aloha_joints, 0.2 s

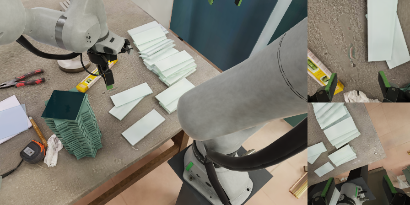R joints -13 -25 -30 -134 -5 107 -11, 298 -587 321, 2 15 -99, -44 -89 -15, 91. L joints -30 38 -21 -97 16 131 43, 449 -192 73, -2 1 -100, -99 14 3, 81. Camera -122 -1 710, 48 -35 -80, -59 -81 1
[-0.517, 0.668, -0.361, -1.692, 0.282, 2.286, 0.748, 0.89, -0.235, -0.433, -0.527, -2.338, -0.081, 1.874, -0.196, 1.00]

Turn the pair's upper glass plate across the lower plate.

[-0.573, 0.667, -0.356, -1.696, 0.292, 2.310, 0.664, 0.88, -0.235, -0.433, -0.527, -2.338, -0.081, 1.874, -0.196, 1.00]
